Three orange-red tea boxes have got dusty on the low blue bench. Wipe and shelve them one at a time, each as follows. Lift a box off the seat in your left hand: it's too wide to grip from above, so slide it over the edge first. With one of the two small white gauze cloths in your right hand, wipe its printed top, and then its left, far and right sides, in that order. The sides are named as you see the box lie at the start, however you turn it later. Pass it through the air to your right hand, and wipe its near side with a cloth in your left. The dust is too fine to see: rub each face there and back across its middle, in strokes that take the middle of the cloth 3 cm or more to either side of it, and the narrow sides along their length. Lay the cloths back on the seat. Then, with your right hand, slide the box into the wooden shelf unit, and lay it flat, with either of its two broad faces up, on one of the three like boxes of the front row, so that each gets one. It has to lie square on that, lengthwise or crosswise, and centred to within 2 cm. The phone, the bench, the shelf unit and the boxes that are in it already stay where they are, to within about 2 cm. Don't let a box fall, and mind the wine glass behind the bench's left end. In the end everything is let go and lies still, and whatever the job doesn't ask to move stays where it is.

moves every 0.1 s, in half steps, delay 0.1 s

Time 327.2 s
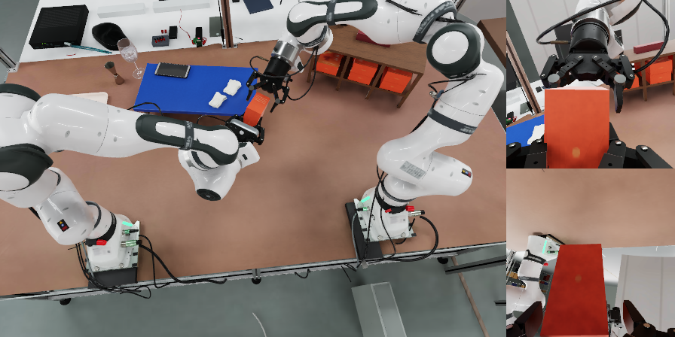C564 R497704411455546423589521460088e621629399 L494701405535525590589522460050e378613330

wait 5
R496498500
R494498499
R494500499
R494500499
R494498499
R494498499500498500460
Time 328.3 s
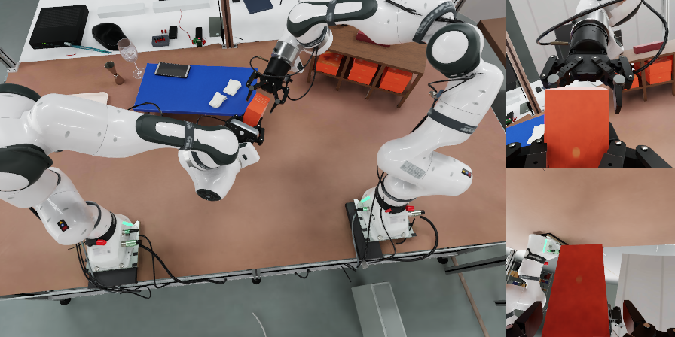C564 R497704411454544423589521460088e621629400 L494701405535525590589522459050e378613330

R494498499500498500460
R494498499500498500460
R496498502500500500460
R498500504500500498460
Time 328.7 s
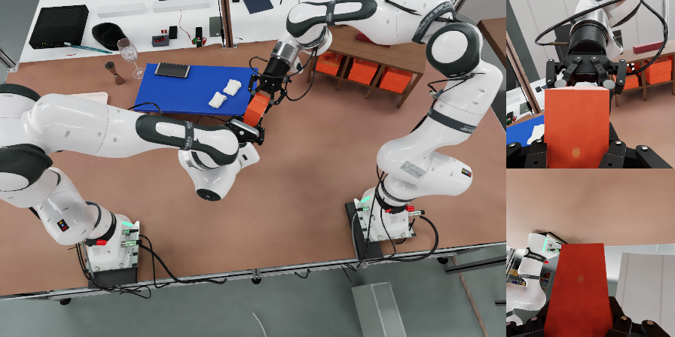C564 R496704410455544423589522460057e621629400 L494702405535525590589522460050e378613330

R498498502500500498460 L504500500
R498498502500500498460 L504500500
R498498502500500498460 L504500500
L504500500
